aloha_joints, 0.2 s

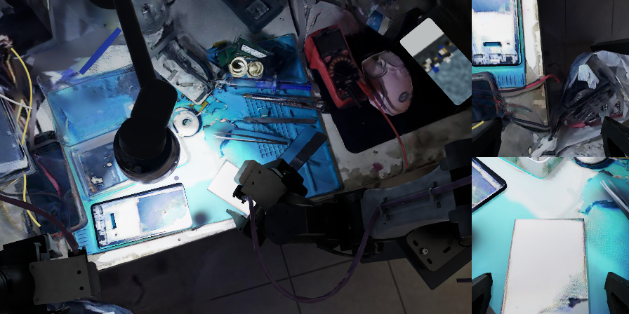R joints 59 102 27 29 27 25, 248 -47 16, 71 30 -64, 39 -92 0, 83. L joints -2 97 77 -74 13 111, 283 261 135, -8 -23 -97, -92 39 -1, 71. Camera 141 52 875, 19 -14 -97, -58 -82 0
[-0.033, 1.693, 1.339, -1.292, 0.233, 1.942, 0.79, 1.024, 1.774, 0.473, 0.510, 0.469, 0.431, 0.92]

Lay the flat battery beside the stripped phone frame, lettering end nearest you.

[-0.033, 1.693, 1.339, -1.292, 0.233, 1.942, 0.79, 1.025, 1.785, 0.483, 0.503, 0.466, 0.433, 0.92]
